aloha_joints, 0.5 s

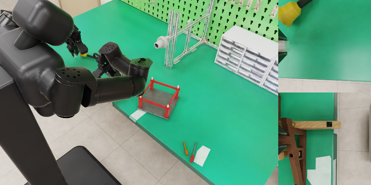R joints -68 -10 99 -84 37 -9 73, 424 75 83, 24 0 -97, -2 100 0, 14. L joints -28 67 -55 -93 -31 24 -73, 409 492 56, 2 26 -97, -100 8 0, 20. Camera -202 -740 1057, 49 49 -72, 72 -70 1
[-0.495, 1.161, -0.952, -1.621, -0.547, 0.412, -1.283, 0.18, -1.191, -0.169, 1.728, -1.459, 0.653, -0.150, 1.274, 0.13]

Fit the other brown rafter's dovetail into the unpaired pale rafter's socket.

[-0.495, 1.161, -0.952, -1.621, -0.547, 0.412, -1.283, 0.00, -1.179, -0.151, 1.693, -1.385, 0.674, -0.208, 1.267, 0.00]
